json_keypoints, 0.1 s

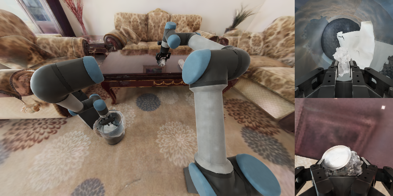R 627 17 620, 19 18 -97, 68 -74 0, 66. L 17 261 191, 0 1 -100, -86 52 1, 18. Camera -204 -239 957, 64 31 -70, 45 -89 1
{"right": {"points": [604.0, -4.4, 735.9, 597.9, 48.4, 620.1, 655.9, -14.7, 620.0]}, "left": {"points": [16.9, 259.4, 310.9, 0.6, 270.5, 191.0, 33.3, 250.8, 190.8]}}

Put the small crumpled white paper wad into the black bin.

{"right": {"points": [636.2, 31.2, 689.0, 641.8, 69.6, 573.2, 674.3, 37.2, 573.1]}, "left": {"points": [17.3, 261.8, 236.5, 8.6, 268.1, 116.5, 25.9, 257.6, 116.4]}}
